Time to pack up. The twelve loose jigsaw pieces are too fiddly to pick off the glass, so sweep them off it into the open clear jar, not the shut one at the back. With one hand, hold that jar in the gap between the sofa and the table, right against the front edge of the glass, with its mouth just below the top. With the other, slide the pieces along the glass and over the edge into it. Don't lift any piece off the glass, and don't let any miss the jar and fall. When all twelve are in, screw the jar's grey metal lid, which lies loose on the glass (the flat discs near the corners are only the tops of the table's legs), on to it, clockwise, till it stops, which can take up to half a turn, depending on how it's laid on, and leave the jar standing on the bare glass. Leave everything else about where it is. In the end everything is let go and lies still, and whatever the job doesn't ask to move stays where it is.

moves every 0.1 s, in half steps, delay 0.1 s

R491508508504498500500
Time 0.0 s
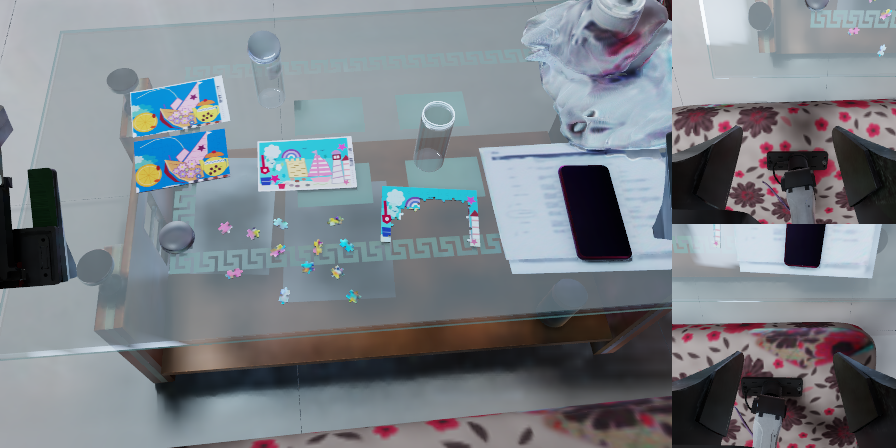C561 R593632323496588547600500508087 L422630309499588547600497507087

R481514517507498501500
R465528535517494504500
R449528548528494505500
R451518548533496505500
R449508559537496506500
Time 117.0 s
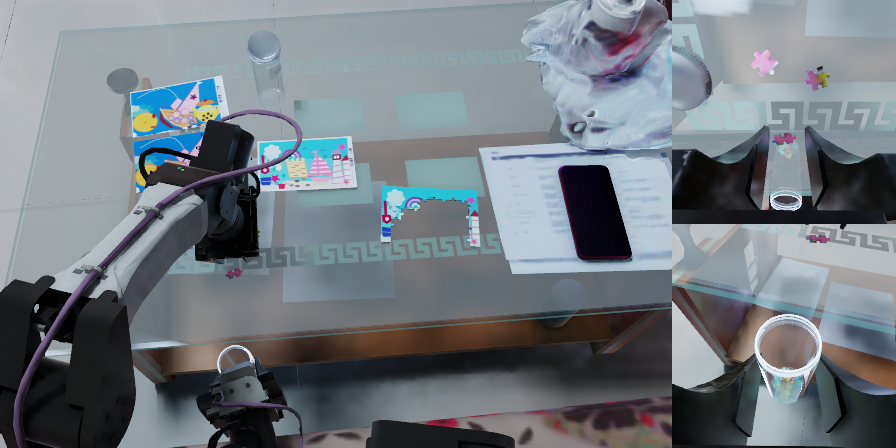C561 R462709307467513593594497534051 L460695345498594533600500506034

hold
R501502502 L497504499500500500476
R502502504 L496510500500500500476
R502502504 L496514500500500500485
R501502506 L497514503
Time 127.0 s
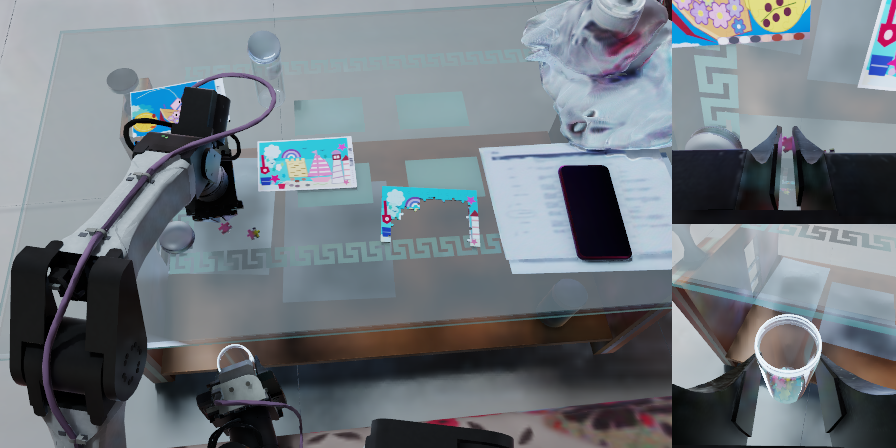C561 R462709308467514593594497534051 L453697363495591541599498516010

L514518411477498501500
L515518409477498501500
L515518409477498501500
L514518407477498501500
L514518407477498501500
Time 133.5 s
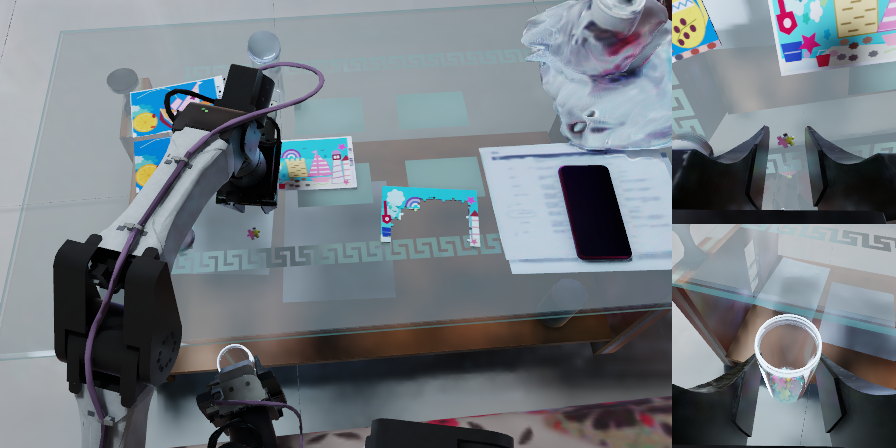C561 R462709308467514593594497534051 L467692365503594534600500492034

L497506488
L497510488
L498510490
L500502496
L500492500
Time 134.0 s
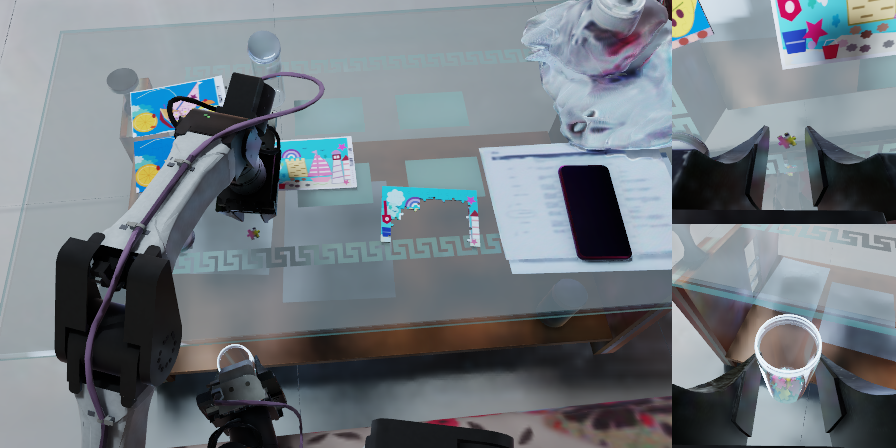C561 R462709308467514593594497534051 L466696362502595531600500492034

L502486506
L502486504
L501486502
L501486502
L500486500
L500486500
L500486500
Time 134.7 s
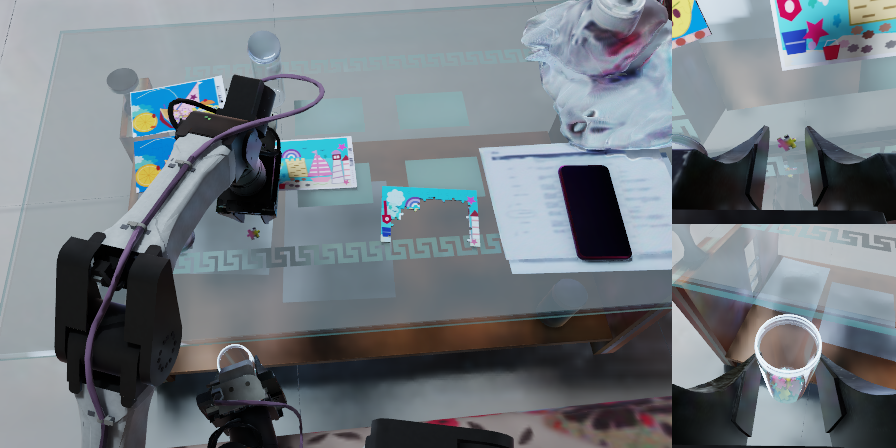C561 R462709308467514593594497534051 L466696362502595531600500492034

L501486502
L501486502
L501486502
L501486502
L501492502504500498475
L501498502502500499475
L500506500502500499485
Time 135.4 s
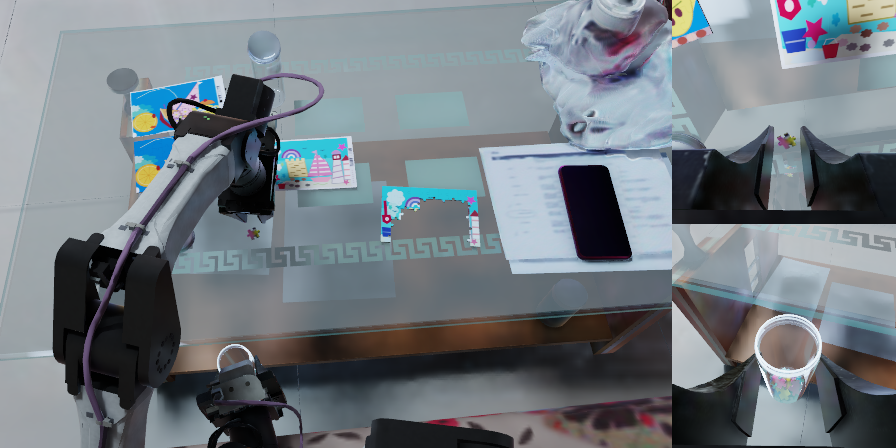C561 R462709308467514593594497534051 L466695362503595532600500492017

L501512502
L500516500
L501514502
L501512502
L500514500
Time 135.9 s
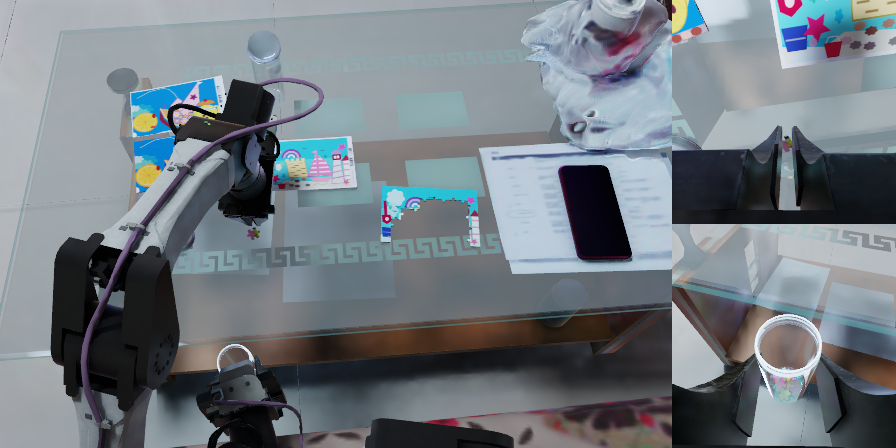C561 R462709308467514593594497534051 L466697362503595532600500492009

L500518496
L500520491
L499520483
L498520475
L497520464492500501500
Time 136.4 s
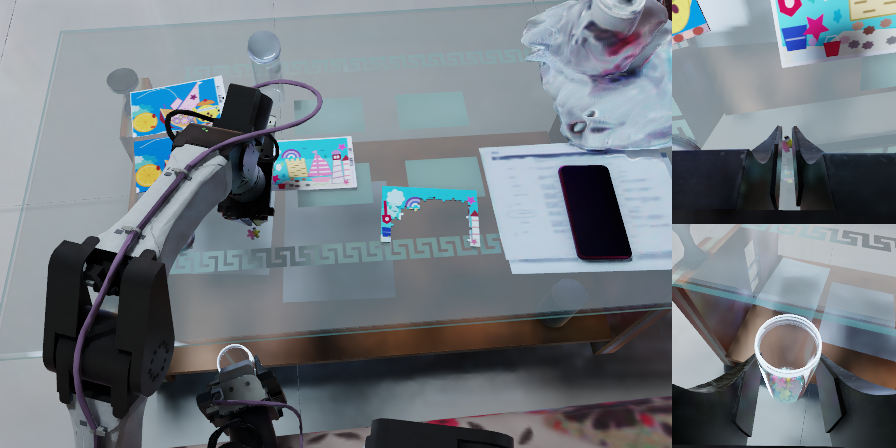C561 R462709308467514593594497534051 L466697361504593535600499492009

L497520458490500502500
L498520455490500502500
L499520452490500502500
L500520450490500502500
L502520449490500502500
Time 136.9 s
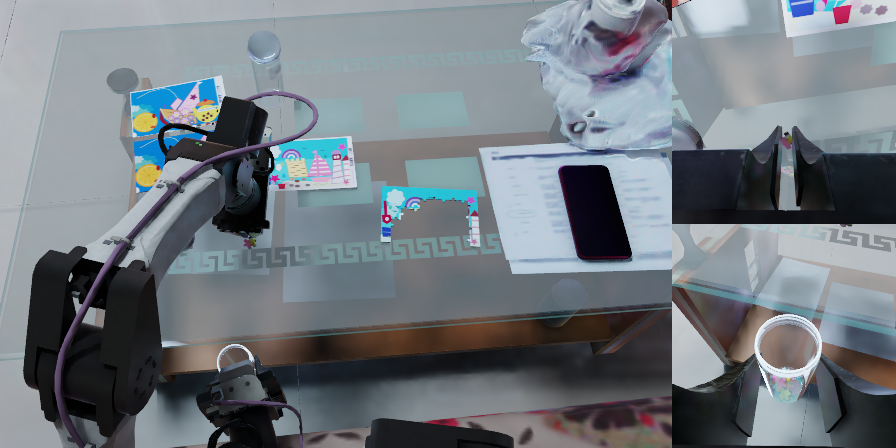C561 R462709308467514593594497534051 L465697356503594535600499492009

L504520448490500502500
L503520451490500502500
L503520451490500502500
L504520450490500502500
L505518447490500502500
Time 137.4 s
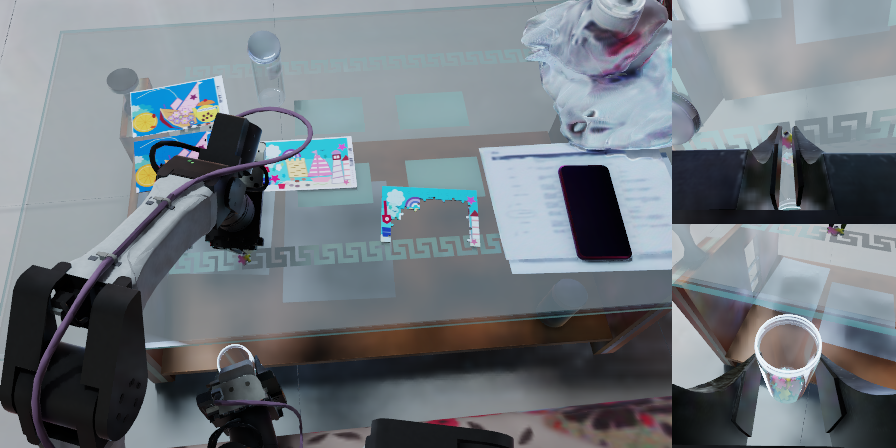C561 R462709308467514593594497534051 L463697349503594534600499492009

L507518447490500502500
L507518447490498502500
L508518448490498502500
L507516451490498502500
L507516451492498501500
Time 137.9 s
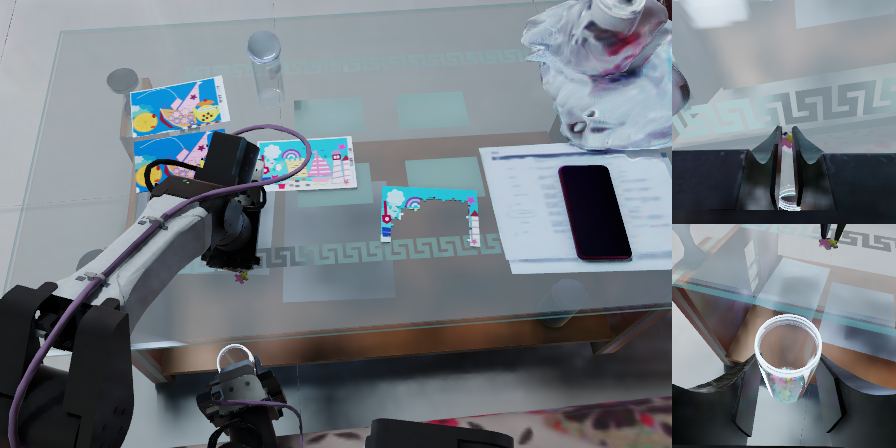C561 R462709308467514593594497534051 L463697341503594533600499492009

L506516449492498501500
L505516447492498501500
L504516450491498504500
L505514452491498504500
L505514452493498503500
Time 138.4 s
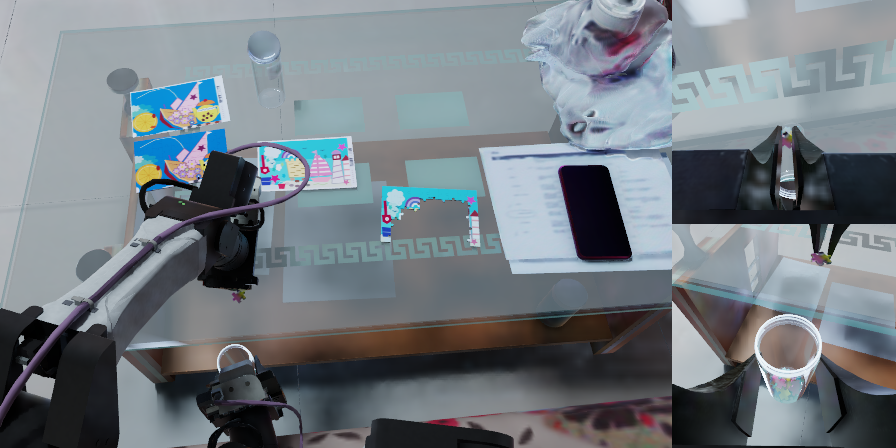C561 R462709308467514593594497534051 L463697334504595532600499491009

L504514450490498502500
L502514449492498501500
L503514451493498503500
L502514449491498504500
L503514451491498504500
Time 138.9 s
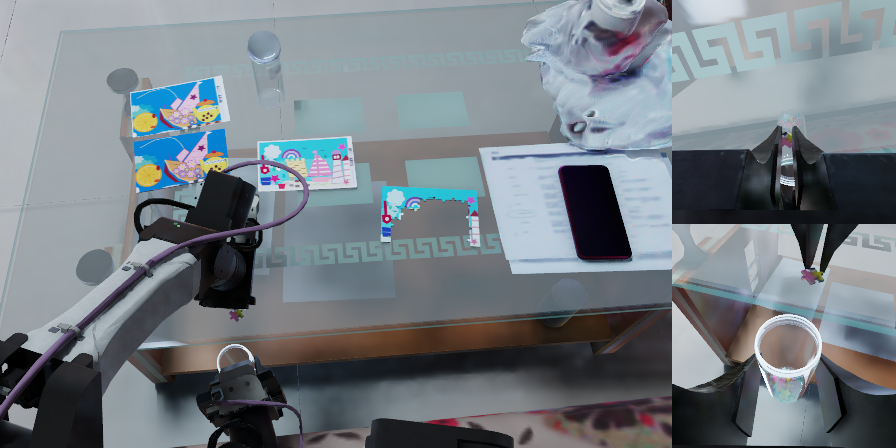C561 R462709308467514593594497534051 L462697326504595531600499491009

L502514454491498504500
L500514450491498504500
L500514450491498504500
L499512448491498504500
L499512448491498504500
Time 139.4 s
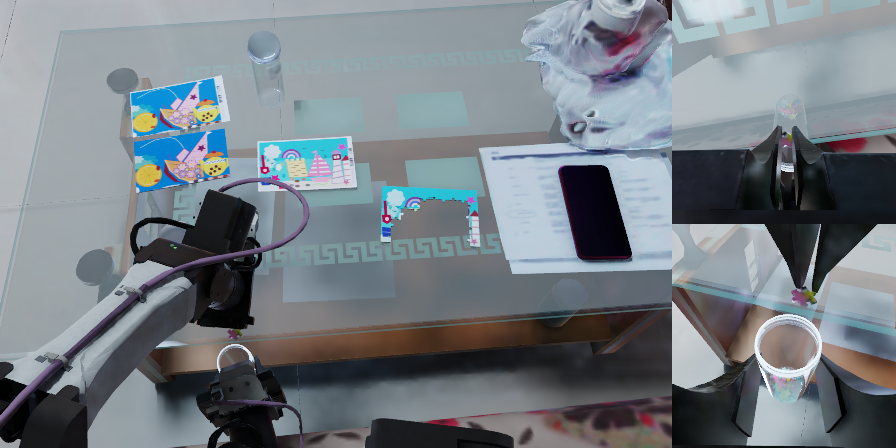C561 R462709308467514593594497534051 L462697319504595530600498491009

L499512448491496504500
L500510454491496504500
L499508463491496504500
L497504469491498504500
L498502470491498504500
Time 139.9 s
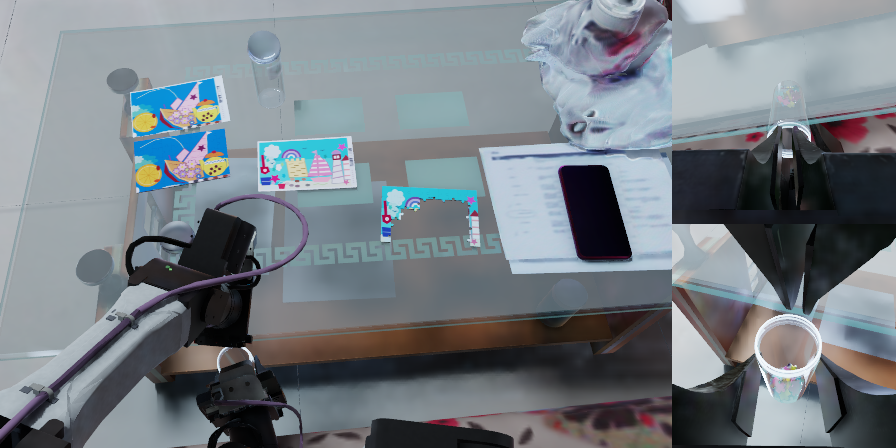C561 R462709308467514593594497534051 L462697314505595530600498491009

L498502470492498506500
L498504470492498506500
L498506470489498505500
L495506474487498506500
L496504476490496507500
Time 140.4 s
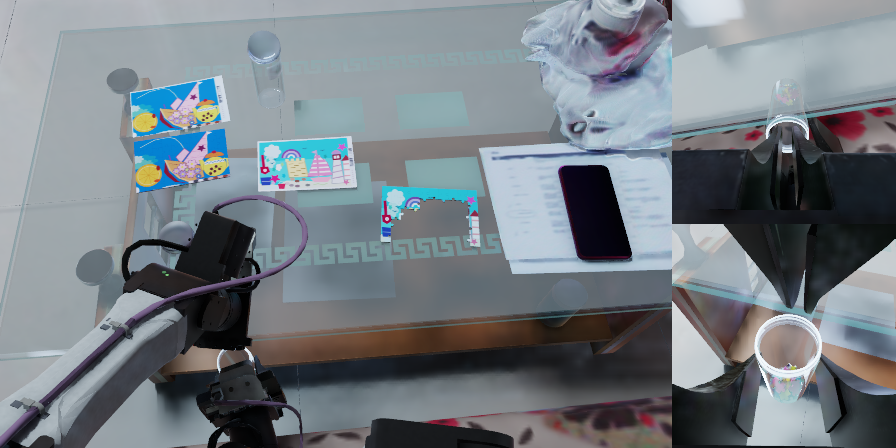C561 R462709308467514593594497534051 L462695313506595531600497491009

L497500477490498507500
L496492482490498507500
L498486486490498507500
L499476503492496506507
L503466523495496504507
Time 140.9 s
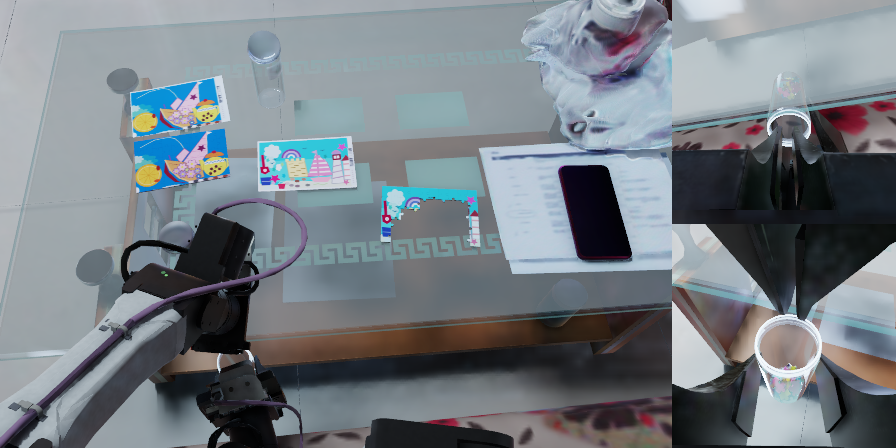C561 R462709308467514593594497534051 L462695311505596529600498491011

R501500497 L508454544502492504530
R500500496 L511454554502488506526
R501500493 L506464550501484506516
R501500493 L504472549500480509531
R501500493 L500478541498478512530
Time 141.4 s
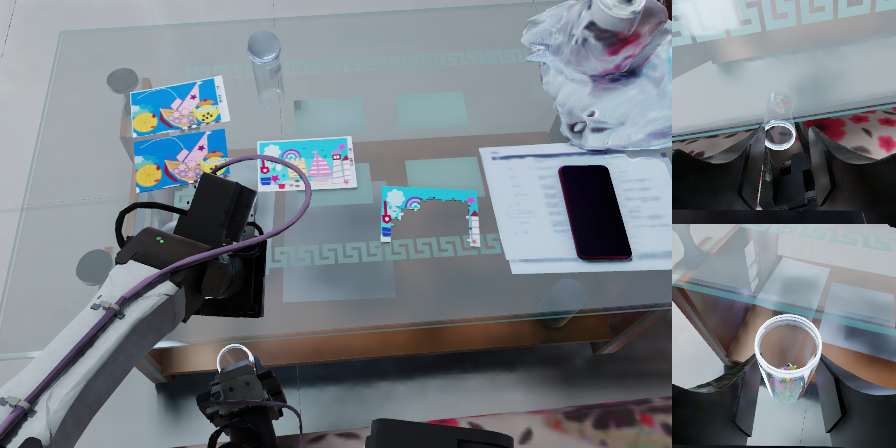C561 R462709308467514593594497534051 L466683322507593537600495493047

R501500493 L500480539498478512518
R501500493 L497486534498480512500
R501500493 L496492526498484512500
R501500493 L496498521496486511515
R501500493 L497502519496486511515
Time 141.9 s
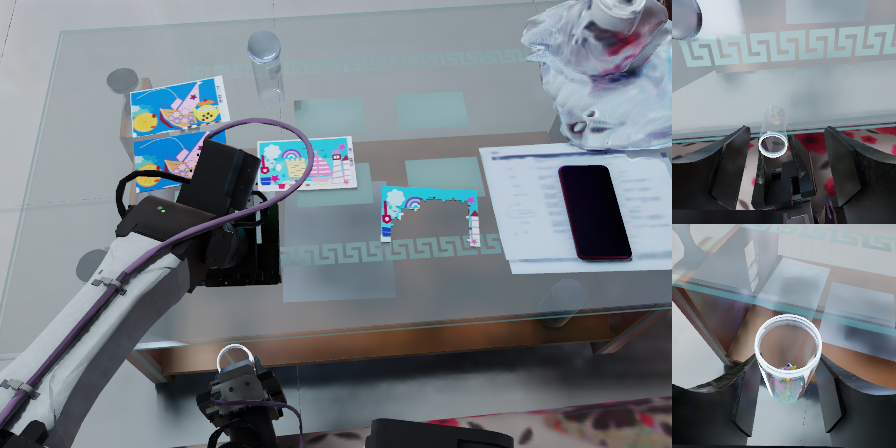C561 R462709308467514593594497534051 L467677329504590542600495502074

R501500493 L497504519496488511510
R501500493 L498506516496488511500
R502500495 L498506516496490511500
R502500495 L498506516496490511500
R502500495 L500506515494490511500
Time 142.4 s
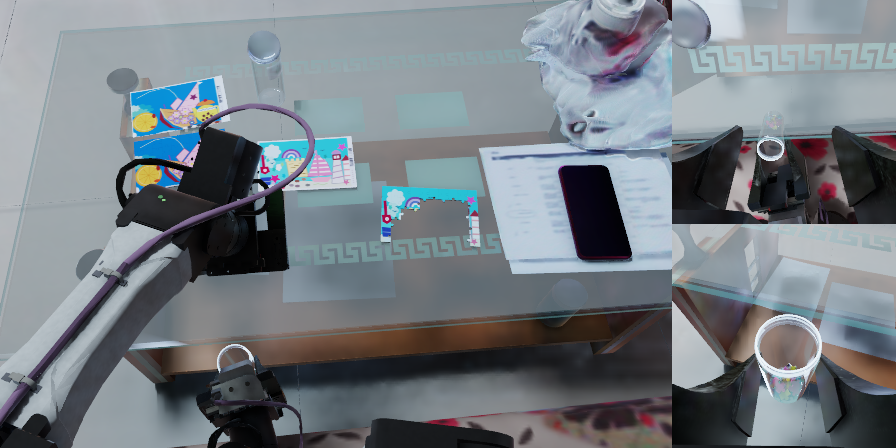C561 R462709308467514593594497534051 L467674332502589545600495506086

R502500495 L500510511494492511500
R502500495 L499514507493492509500
R502500495 L498518501491494510500
R502500495 L498518501491494510500
R502500495 L496518502491494510500
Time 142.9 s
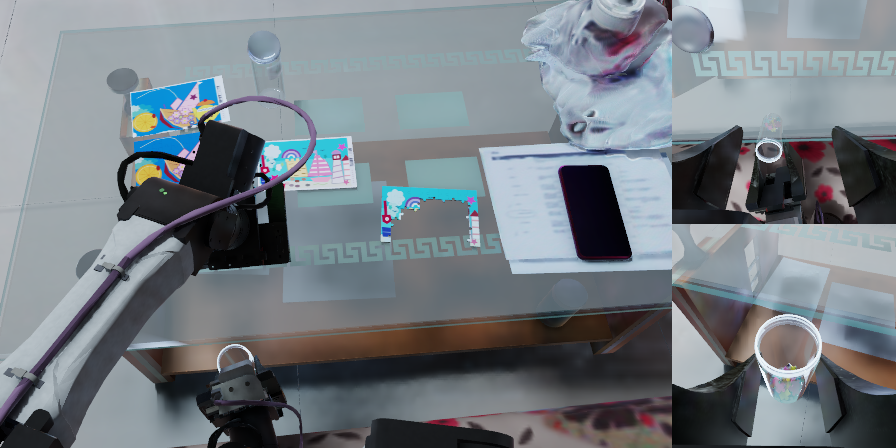C561 R462709308467514593594497534051 L467673334501589545600495507086

R502500495 L497518503493494509500
R502500495 L498516501495496509500
R502500495 L497508499496498506500
R500500496
R501498497
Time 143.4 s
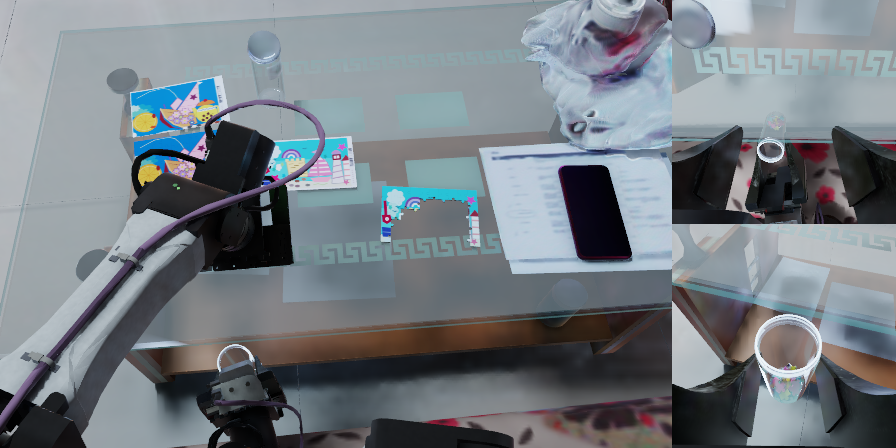C561 R462709308467514593594497534051 L467675334496590543600500509086

R500498496
R500498496
R498498496
R498498496
R497498497
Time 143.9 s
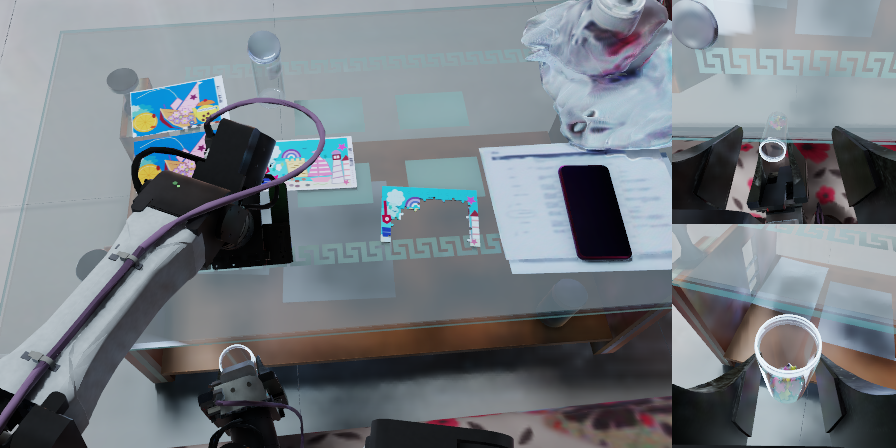C561 R462709308468514594594497533051 L467675334496590543600500510086

R497498497
R496498491 L493504505497496499500
R495496485 L486506508494490496500
R497488473 L471510519488480492500
R495480463 L456512528484470489500
R494452461 L444514531480462485500
R487422460 L444518527477458482500
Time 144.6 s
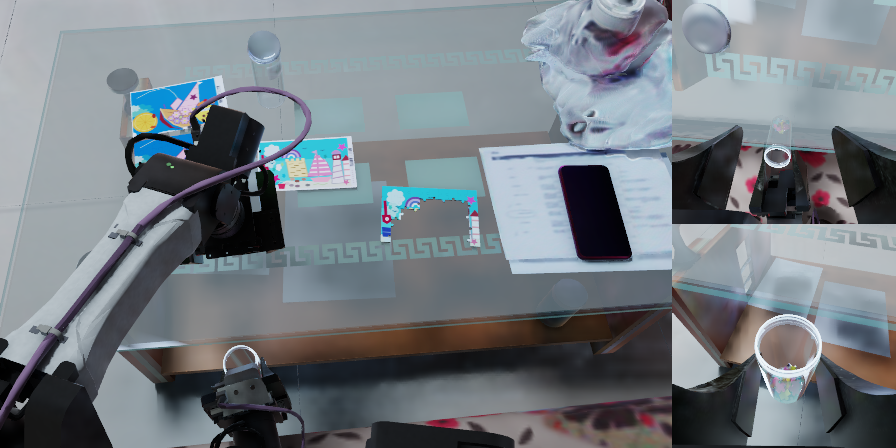C561 R464708307470513595595497530051 L462676339492592538598500520086

R486430469497494499490 L465514511479470483500
R489428479497494499490 L474512505479474483500
R493436483497494493490 L477512503479476483500
R493432483498494490490 L472512510481472482500
R490418482497492493490 L464516511479470483495
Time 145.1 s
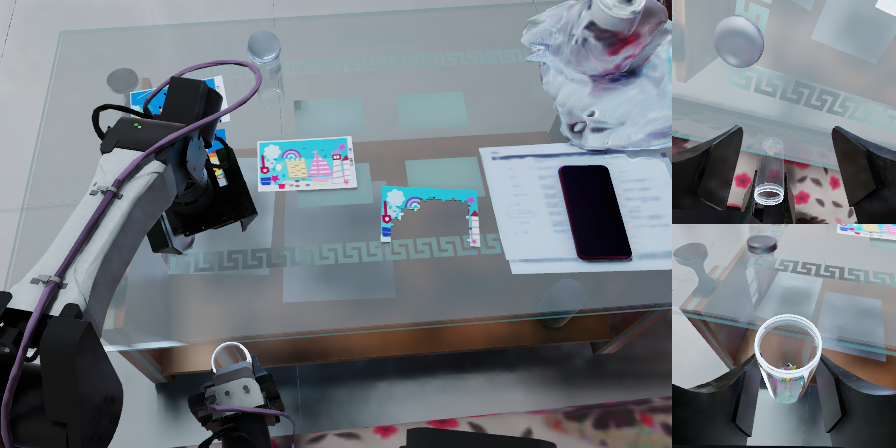C561 R463693304471512595595500530051 L453679345491596528592497540086

R486408482498492494490 L464516507477468482495
R484406483498492494490 L466514508477470482500
R477406497498494494490 L463516510474464481500
R475410509498494494490 L456518510471460478500
R473436538498496494490 L456524508471460478500
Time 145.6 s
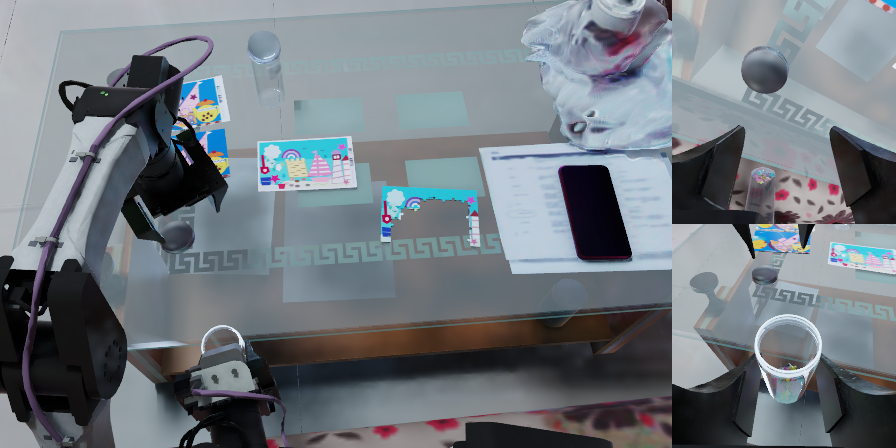C561 R463677304471512595596499529051 L444681353492598518581496558082

R474460559498496494490 L461530500469462479500
R478482555497496493490 L479524483472474482500
R471500558498494490490 L497524477476482484500
R462516554497490488490 L506526473478488485500
R455526548496486486490 L506524480482490488500
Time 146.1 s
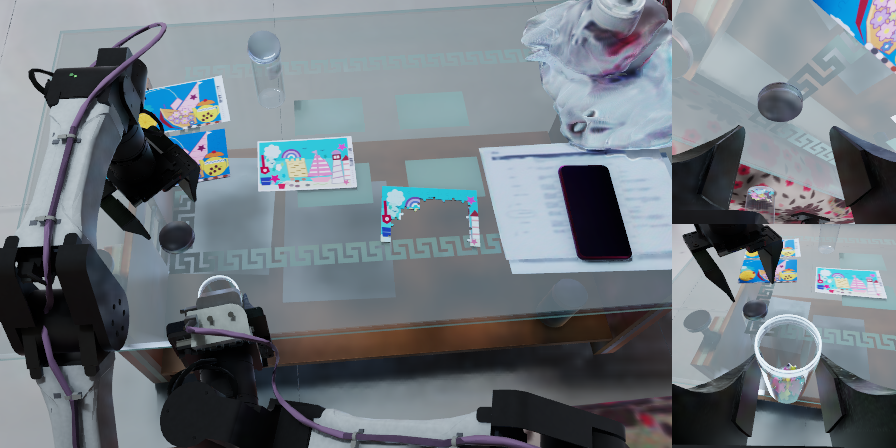C561 R463666317478510597598503522051 L436686357496600506569498573082

R455544541495486485490 L505526481484492489500
R460552539495486483490 L503522481486494489500
R459550531495486485490 L503518481489496490500
R461544517495484485490 L504516483489496490500
R464544507496484486490 L505516482489496490500
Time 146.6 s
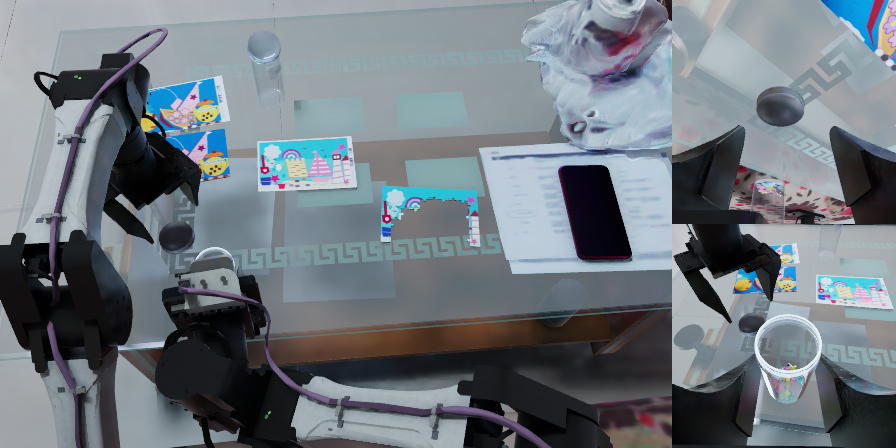C561 R460668327480511597598502520051 L436689357496600503567500574082

R465546500497484488490 L505514482489496490500
R465548500495484489490 L505510482490496491500
R465546500496484491490 L504508483490498491500
R465544500497486493490 L504508483490498491500
R467542499498486494490 L504508485492498492500
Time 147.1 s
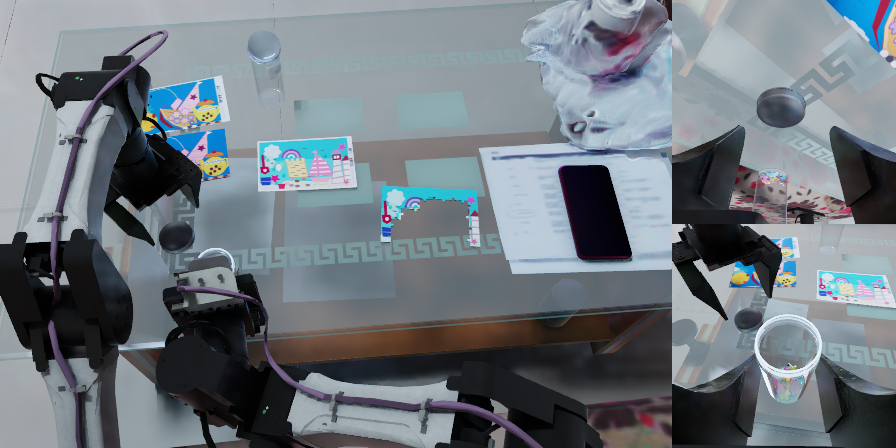C561 R460672328480512597598500521051 L436690356498600501567501575082

R466538497498486494490 L502502488495498493500
R466532497498486496490 L503500492
R468530496498486496490 L503500492
R468528496498486496490 L502500495
R468528496498486496490 L500500496
